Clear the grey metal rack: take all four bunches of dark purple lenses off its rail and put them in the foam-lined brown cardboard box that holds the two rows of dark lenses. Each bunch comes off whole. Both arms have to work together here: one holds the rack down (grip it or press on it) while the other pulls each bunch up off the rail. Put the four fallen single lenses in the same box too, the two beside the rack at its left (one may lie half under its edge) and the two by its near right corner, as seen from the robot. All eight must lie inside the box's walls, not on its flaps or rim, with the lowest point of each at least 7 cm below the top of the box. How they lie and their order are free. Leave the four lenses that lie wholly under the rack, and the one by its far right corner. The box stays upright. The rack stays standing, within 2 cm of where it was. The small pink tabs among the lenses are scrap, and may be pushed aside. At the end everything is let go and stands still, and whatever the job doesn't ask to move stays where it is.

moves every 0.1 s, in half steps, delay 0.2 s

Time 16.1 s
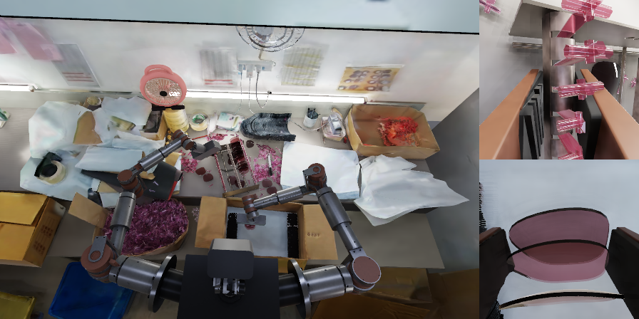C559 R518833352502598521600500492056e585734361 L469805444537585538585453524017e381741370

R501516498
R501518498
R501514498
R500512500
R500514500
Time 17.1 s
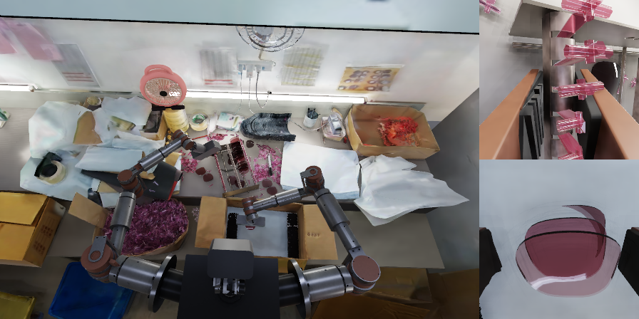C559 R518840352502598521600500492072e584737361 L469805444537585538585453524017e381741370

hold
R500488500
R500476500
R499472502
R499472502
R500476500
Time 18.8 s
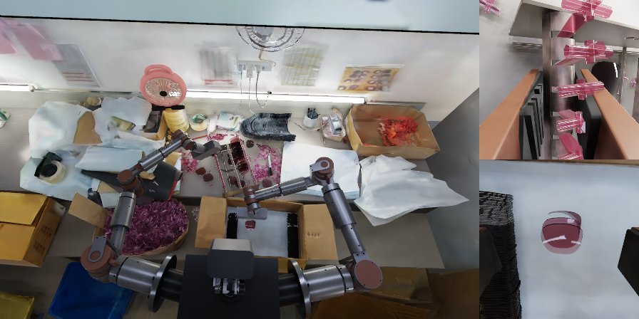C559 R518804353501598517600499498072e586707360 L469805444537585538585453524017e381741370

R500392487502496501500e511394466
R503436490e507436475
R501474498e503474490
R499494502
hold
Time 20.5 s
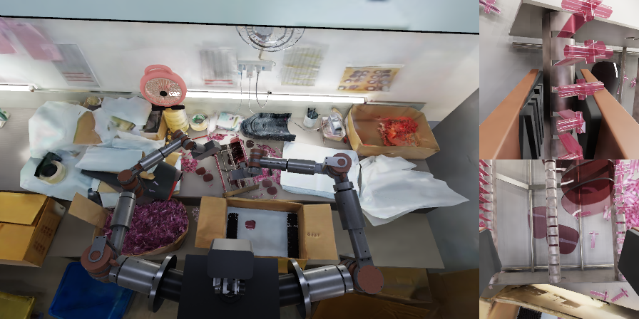C559 R507782407485587546597503525072e590696359 L469805444537585538585453524017e381741370

R506500525e502506501
R502500504
hold
hold
hold
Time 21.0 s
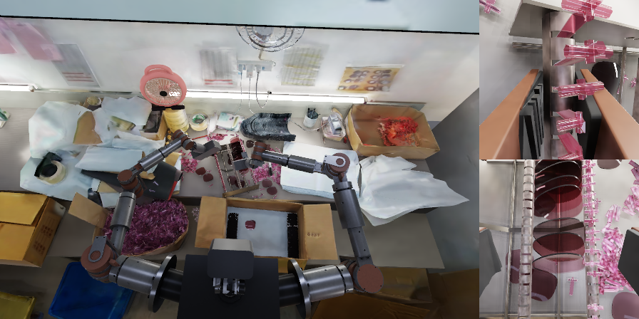C559 R509782416486585551596500527072e591699360 L469805444537585538585453524017e381741370

R499512502
R498524503
R499518502
R500518500
R498524503
R499516502
R499518502
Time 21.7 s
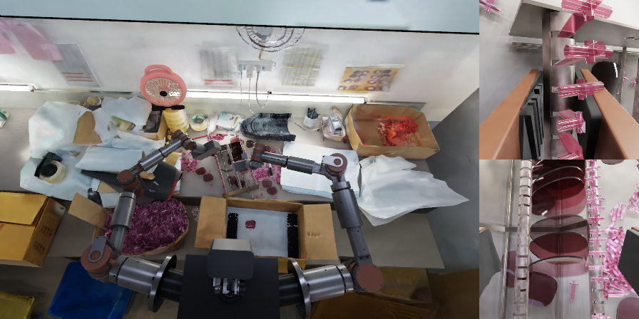C559 R508787417486585551596500527072e590702361 L469805444537585538585453524017e381741370

R499526504
R500518500
R499516502
R498524503
R499518502
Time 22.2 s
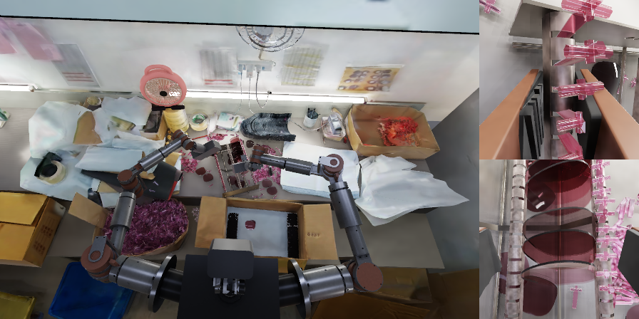C559 R508792418486585551596500527072e589705361 L469805444537585538585453524017e381741370

R499514502
R499520502
R499520502
R499516502
R500508500500502500495
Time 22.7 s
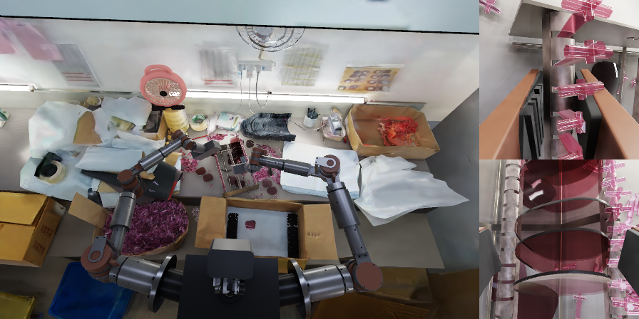C559 R508797418486585551596500527072e588708361 L469805444537585538585453524017e381741370

R500502500500502500495
R500500500500500500493
R500500500500500500493
R500500500500500500493
R500500500500500500493
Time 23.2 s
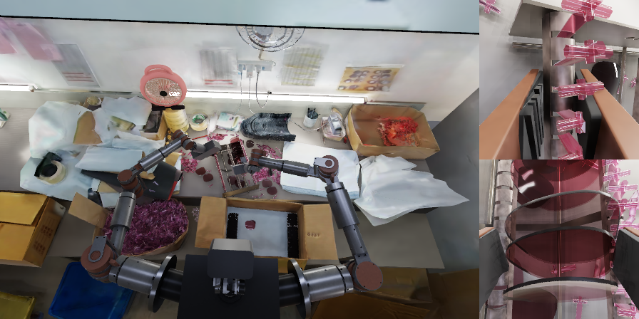C559 R508798419487585552597499526060e588709362 L469805444537585538585453524017e381741370

R500500500499500502493
R500500500499500502493
R500500500500500500493
R500500500500500500495
R500500500500500500507
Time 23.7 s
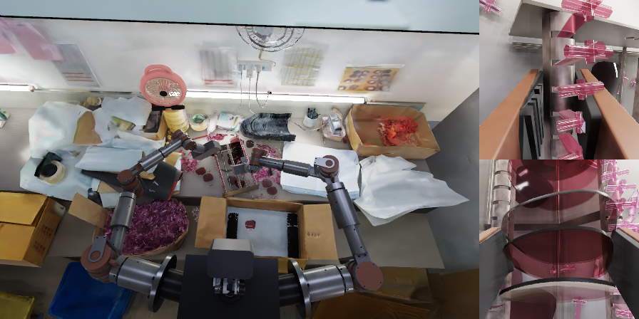C559 R508798419486585551597500526057e588709362 L469805444537585538585453524017e381741370

R500494500
R500490500
R499484502
R500478500
R500474500
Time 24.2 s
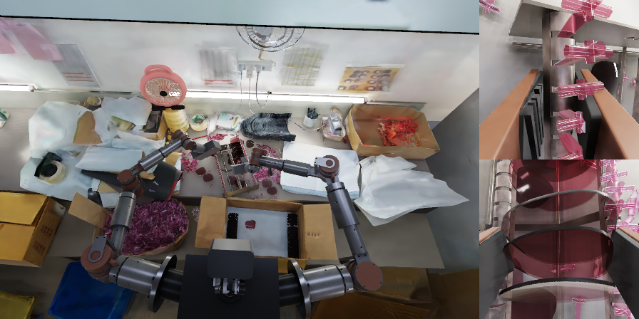C559 R508797419486585551597500526057e588708361 L469805444537585537585453524017e381741370

R499472502
R499472502
R500472500
R500470500
R499470502
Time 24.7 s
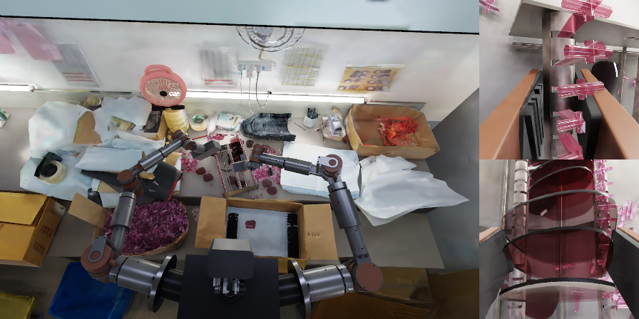C559 R507790418486585551596500526057e589704361 L469805444537585537585453524017e381741370

R499472502
R500474500
R500486500
R500496500
hold
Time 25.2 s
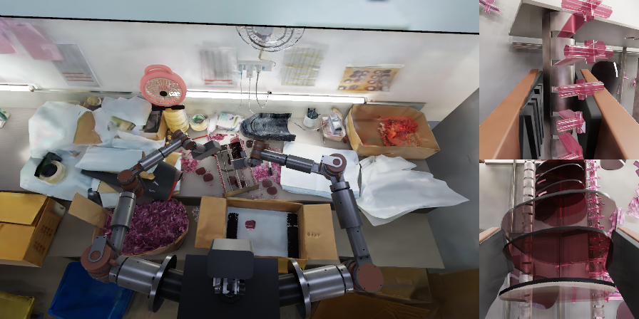C559 R507783419486585551596500526057e589701360 L469805444537585537585453524017e381741370

hold
R499498494e500498500
R496496472496502502500e502490497
R494494442494504505500e506480495
R496490416491506506500e510472493
R503490394489506504500e512464491
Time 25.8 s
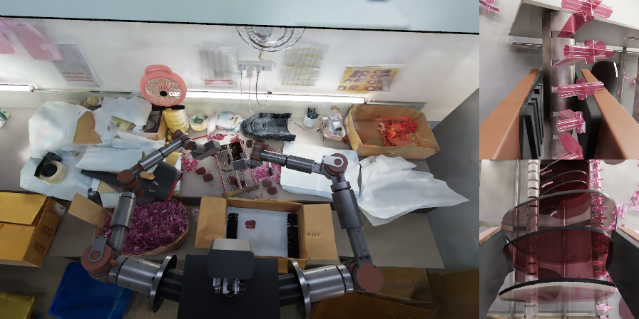C559 R506782412485586549597503525057e590698359 L469805444537585537585453524017e381741370

R513490381490508503500e514460488
R527490372489510501500e515456487
R544494367488510499500e518454483
R560496372491510496500e518454483
R570496382494512495500e517456481
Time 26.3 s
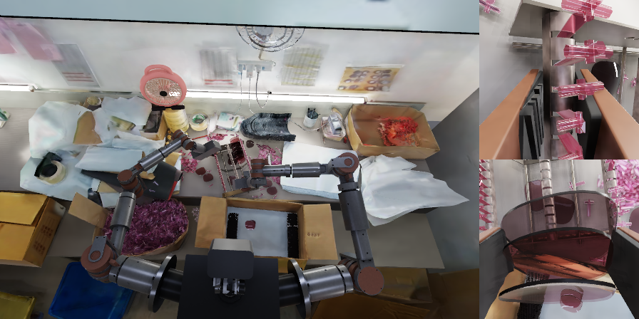C559 R513780378487591540599507514057e594688356 L469805444537585537585453524017e381741370

R577498396495512494500e516460482
R577498413496510492500e515466484
R568498431500508493500e511472486
R553498450501506496500e507480488
R532498474500504497500e506488492
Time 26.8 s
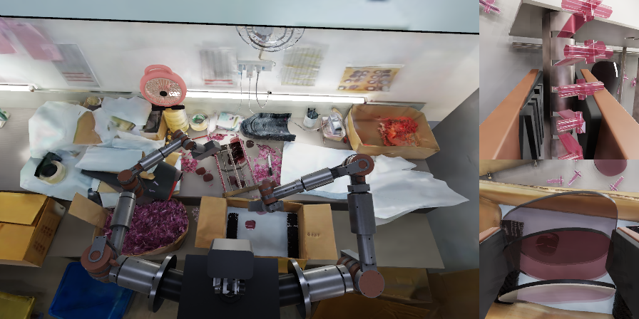C559 R533780352498593537600501503057e598679352 L469805444537585537585453524017e381741370

R512500491e501496498
hold
hold
hold
hold
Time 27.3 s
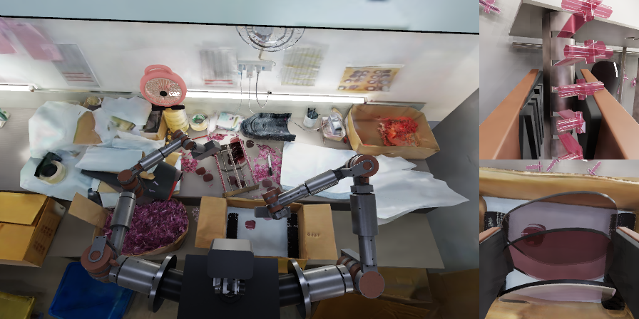C559 R537780349500593537600500501057e598680353 L469805444537585537585453524017e381741370

R496520505497502500500e496516509
R491578516490506503500e487560530
R487648520483510502500e477612550
R497700513480512500500e470650555
R508710496481508498500e473658542
R520688477482504497500e481642525
R517624478490502497500e489594511
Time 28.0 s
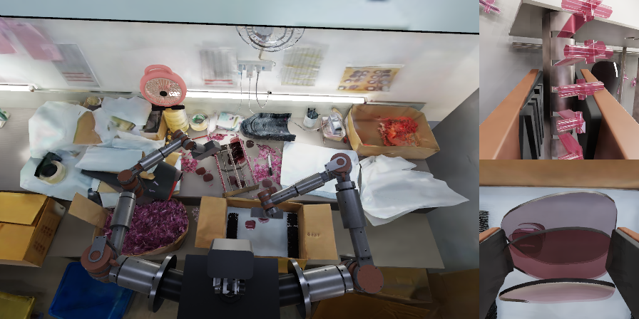C559 R535818353500597525600501493057e595701360 L469805444537585537585453524017e381741370

R509550484e495538504
R502510491
hold
hold
hold
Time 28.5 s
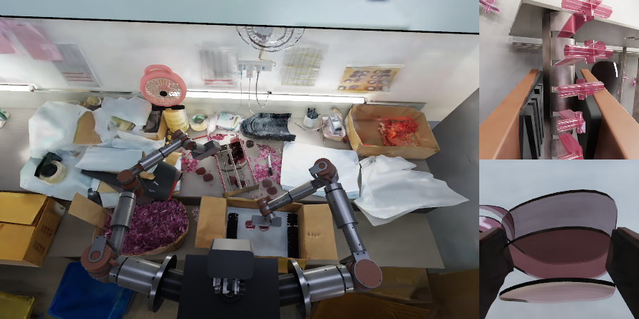C559 R538834350502598521600500492057e592718363 L469805444537585537585453524017e381741370

R500512500
R500522500
R500516500
R500514500
R500518500
R501514498
R501512498
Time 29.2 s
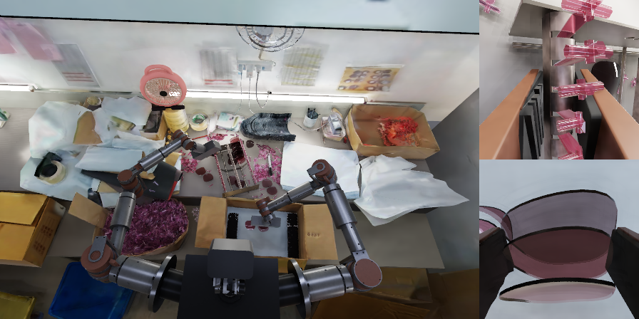C559 R537839350502598521600500492057e591720363 L469805444537585537585453524017e381741370

R500514500
R498508499500500500516
R500502500500500500516
R500500500500500500505
hold
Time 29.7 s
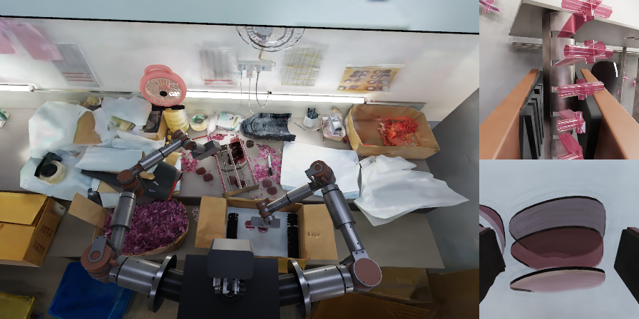C559 R537841350502598521600500492072e591722363 L469805444537585537585453524017e381741370

hold
hold
R500488500
R500476500
R502472501
R500472503
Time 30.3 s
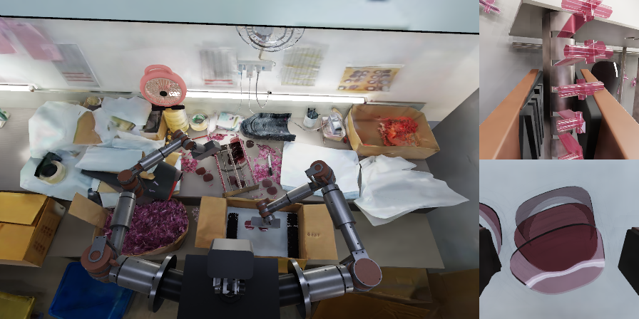C559 R537838350502598520600500492072e591721363 L469805444537585537585453524017e381741370

R499476502
R499488502
hold
hold
hold
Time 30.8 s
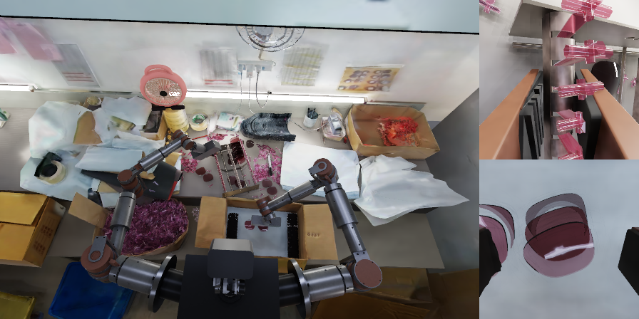C559 R537834350502598520600500492072e593715363 L469805444537585537585453524017e381741370

R499478504e507484500
R499424512498500499500e522446497
R496362515497498500500e539404489
R493318510497496500500e553378477
R497310498499492502500e556376467
R499336484499488504500e551394463
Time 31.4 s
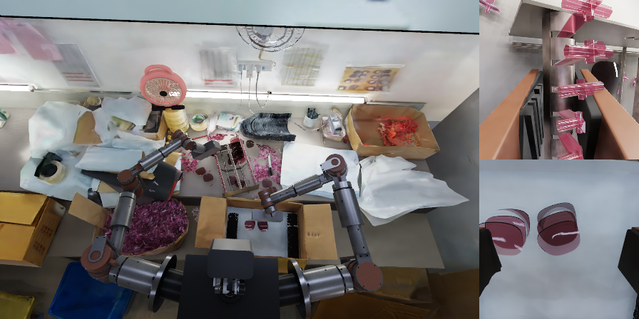C559 R537808351503598518600498494072e598702361 L469805444537585537585453524017e381741370

R503394490500490503500e535432471
R500458497e513474487
R499492502
hold
hold
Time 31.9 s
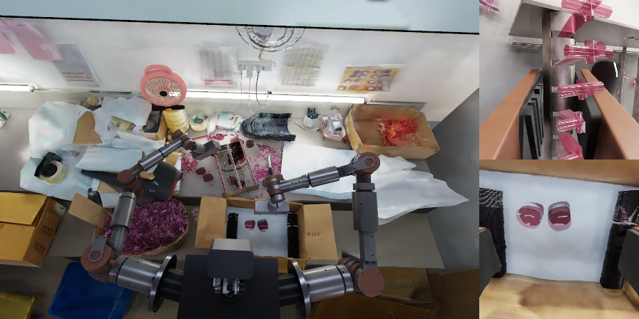C559 R537785348500599517600500501072e606685355 L469805444537585537585453524017e381741370

hold
R492500507502500501500e497500500
R474500528504498505500e490506503
R450500555507494508500e485512506
R431500581510492510500e476518509
R418500604513492513500e470524510
R416498627517492513500e464528510
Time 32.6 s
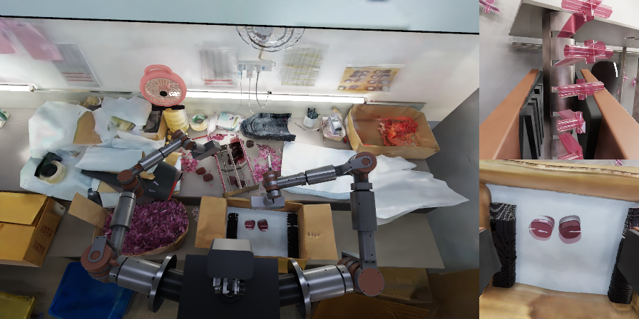C559 R527784360494597522600505505072e603687356 L469805444537585537585453524017e381741370

R419496642521490511500e461532511
R427494651524490508500e457536510
R439492655526492505500e456536509
R453492653527492501500e457536507
R468492644527492498500e459536504
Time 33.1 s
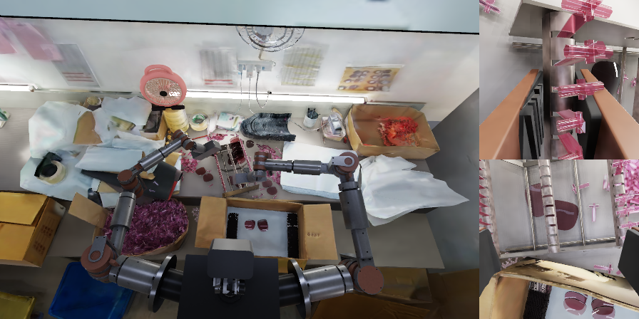C559 R506782399481589541598512518072e593695359 L469805444537585537585453524017e381741370

R484492629525494497500e465534503
R495492612522496494500e469530501
R502494590518498493500e472526501
R506496565512498494500e480518500
R503500535508498496500e487510500
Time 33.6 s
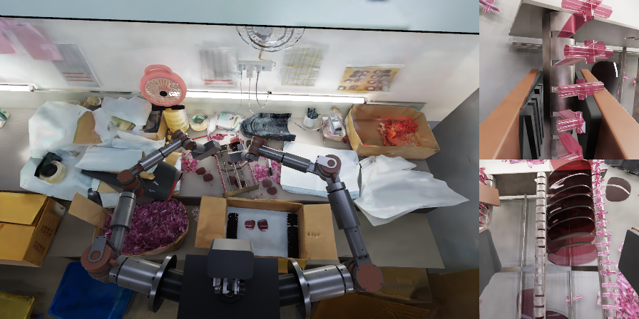C559 R502780433482578559597503525072e585703360 L469805444537585537585453524017e381741370

R501502511e496504499
hold
hold
hold
hold
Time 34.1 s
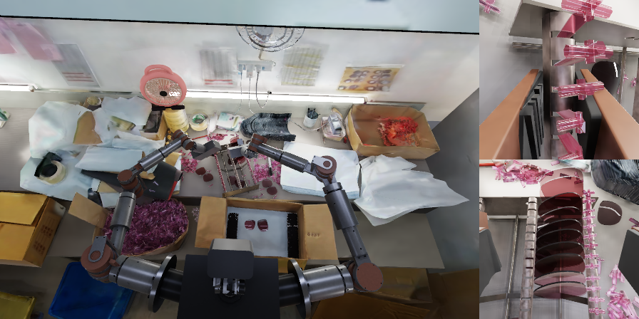C559 R502780438483576562596500526072e583705360 L469805444537585537585453524017e381741370

R499512502
R499522504
R500516503
R500518503
R499524504
R500518500
R500516500
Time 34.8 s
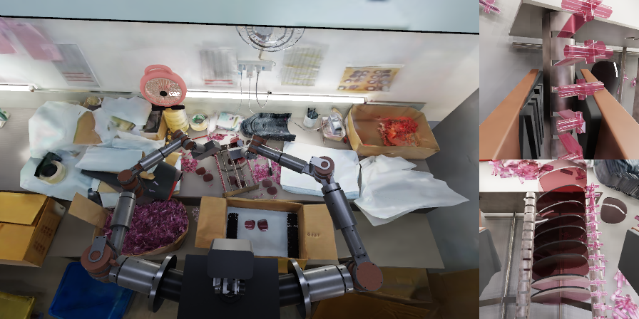C559 R502785439483576562596500527072e582708360 L469805444537585538585453524017e381741370

R498524503
R499518502
R500518500
R499524504
R500516503
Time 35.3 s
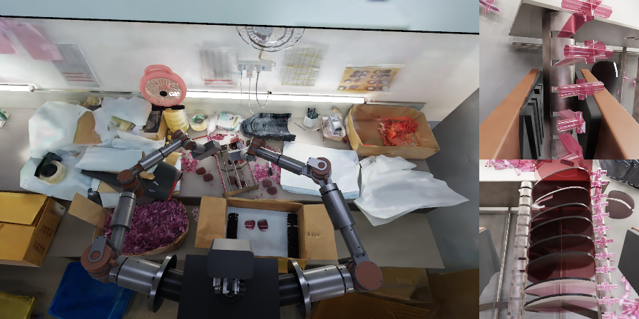C559 R502790439483576562596500527072e581711360 L469805444537585538585453524017e381741370

R500516500
R499524502
R499518502
R499516502
R500522503
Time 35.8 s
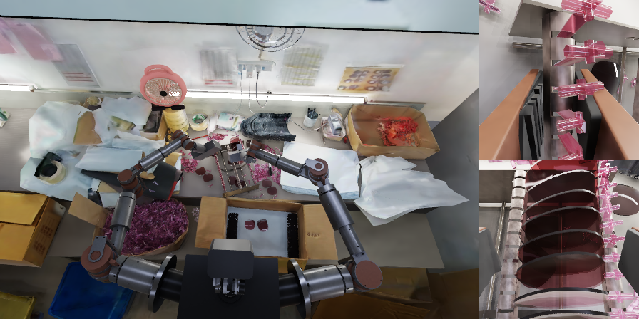C559 R502795440483577562596501526072e580715361 L469805444537585538585453524017e381741370

R500520503
R499516502e499522502
R500508500498502499495e500518500
R501504498498502499495
R500502500500500500493
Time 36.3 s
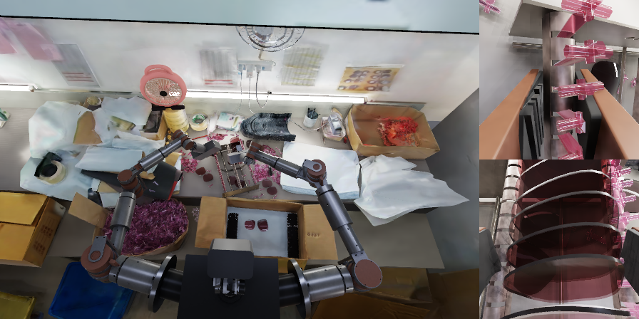C559 R501799440483577562597500526069e579718361 L469805444537585538585453524017e381741370

R500500500500500500493
R500500500500500500493
R500500500500500500493
R500500500500500500493
R500500500500500500495
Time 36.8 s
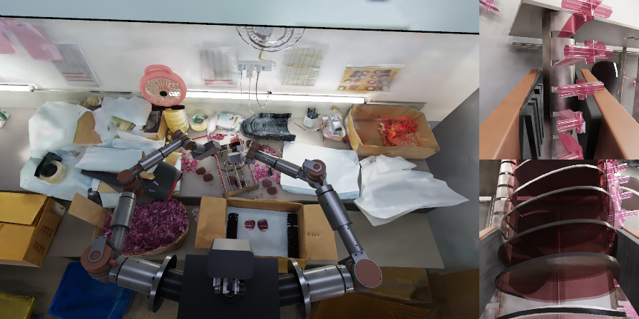C559 R502799441484577562597500526060e579719361 L469805444537585538585453524017e381741370

R500500500500500500495
R500494500500500500507
R500490500
R500482500
R500478500
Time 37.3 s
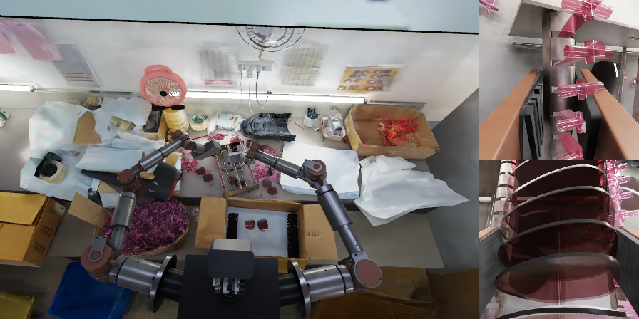C559 R502799441484577562597500525060e579718361 L469805444537585537585453524017e381741370

R499474502
R500472500
R500470500
R499470502
R499472502
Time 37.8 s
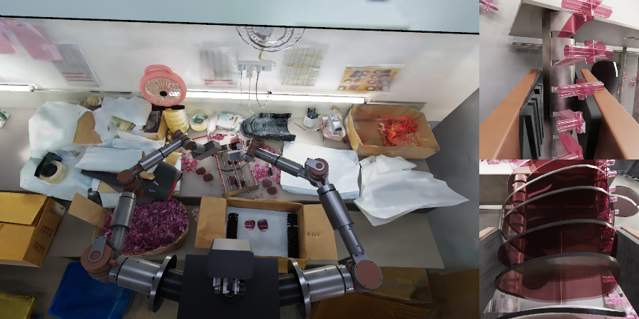C559 R502792440484577562597500526060e580715361 L469805444537585537585453523017e381741370

R500472500
R500472500
R500474500
R500484500
R499496502
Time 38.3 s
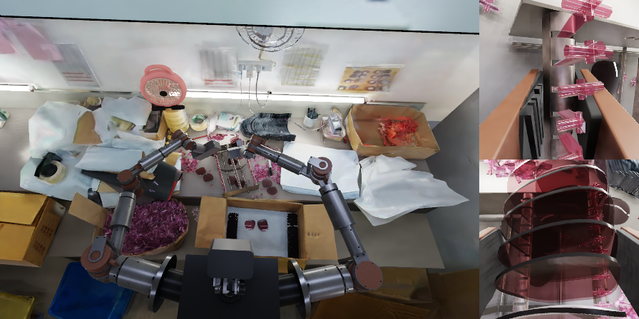C559 R501784440484577562597500526060e580711360 L469805444537585537585453523017e381741370

hold
hold
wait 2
R499496494e504496501
R493488480498498503500e512486501
R486480462495496506500e518472499
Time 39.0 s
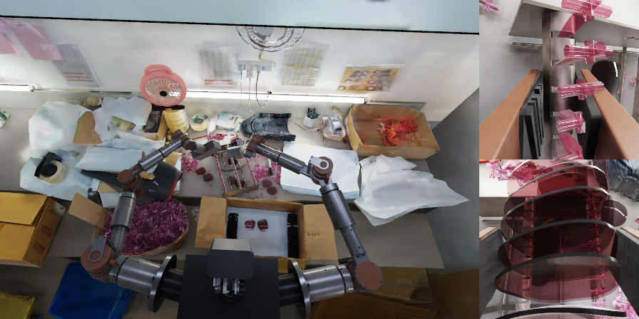C559 R501784440484577562597500526060e582709360 L469805444537585537585453523017e381741370

R487474442494496508500e525458497
R491470420490496510500e532448494
R500472402487496507500e537438491
R512476386484498505500e540432488
R530482369480500503500e546428482
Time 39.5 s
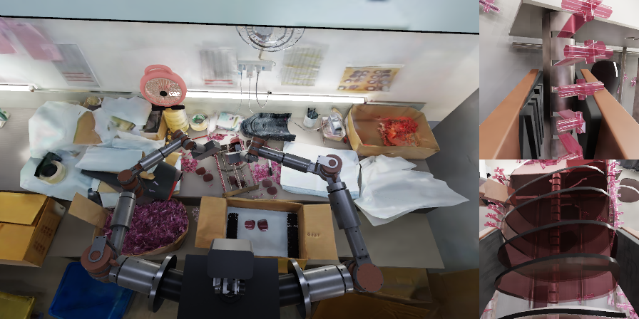C559 R498778421475581554595510528060e588698359 L469805444537585537585453523017e381741370

R551492358477500500500e551426476
R571500351477504497500e553426470
R591504348476508492500e551428466
R604506351476510489500e552432462
R616510355477514487500e550438460
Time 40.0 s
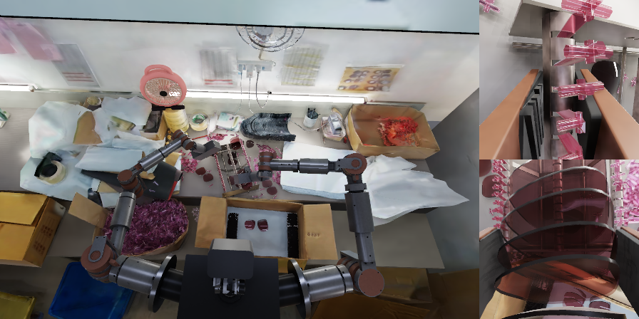C559 R514777381478591535596515522060e601680353 L469805444537585537585453523017e381741370

R620510363478514486500e549444459
R615510376481514485500e543452460
R607506393485514486500e537460465
R590504412487512487500e530470470
R566502437490508490500e521478479
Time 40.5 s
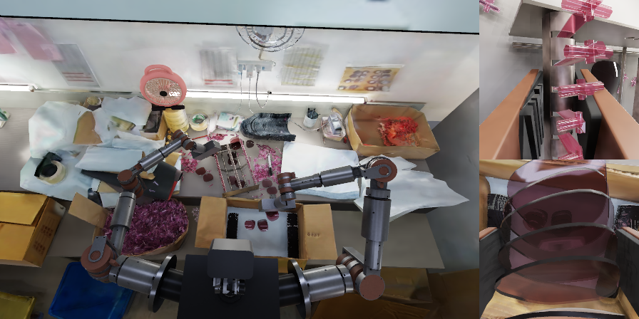C559 R546780345494598518600505506060e612666343 L469805444537585537585453523017e381741370

R538500464496504495500e513488487
R514500488e506496495
hold
hold
hold
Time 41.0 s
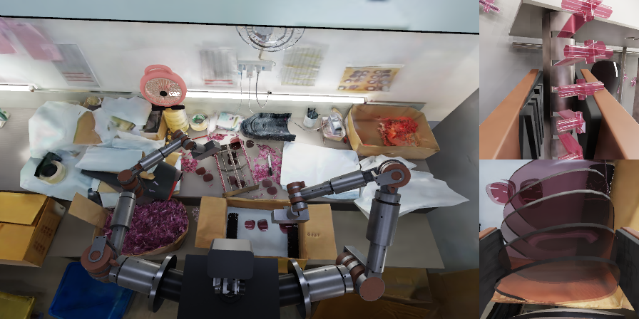C559 R555780336500599514600500501060e616664341 L469805444537585537585453523017e381741370

hold
R502506501e501506506
R504518508500500497500e500524520
R507536513501496496500e496546538
R509554517502494494500e495566549
R508568519502496494500e493588558
R505582519504496495500e495608562
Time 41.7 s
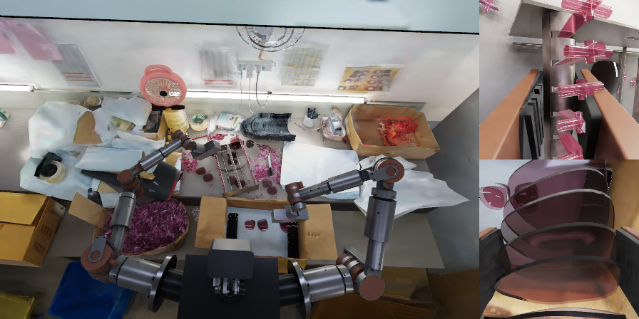C559 R557787340503599516600496504060e616673347 L469805444537585537585453523017e381741370

R503590520505498496500e498624559
R498596516507500500500e501636551
R496598512508502503500e502642540
R493594510509504504500e505640526
R494588505509508504500e503638515
